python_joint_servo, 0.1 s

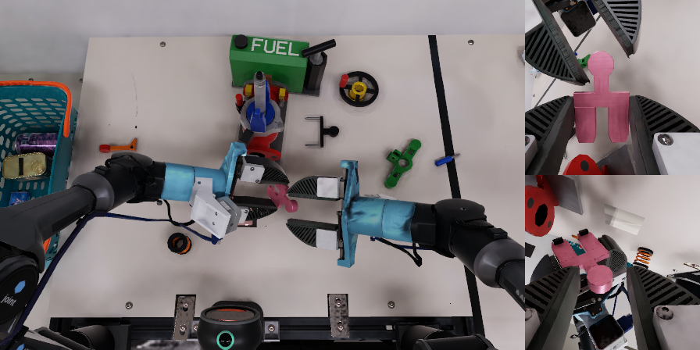R joints 4 85 -25 86 55 16, 228 -66 99, 22 84 -51, -93 2 -37, 39. L joints -22 108 -46 88 -58 14, 260 -34 83, 0 -91 -42, -63 33 -70, 47. Camera 106 -15 709, 28 1 -96, 0 -100 -1
right.servo_j([0.061, 1.486, -0.444, 1.508, 0.958, 0.285])
right.gripper.move(0.039)
left.servo_j([-0.383, 1.882, -0.799, 1.529, -1.006, 0.239])
left.gripper.move(0.047)

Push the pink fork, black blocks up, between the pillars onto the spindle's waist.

right.servo_j([0.060, 1.490, -0.447, 1.513, 0.945, 0.269])
right.gripper.move(0.038)
left.gripper.move(0.003)
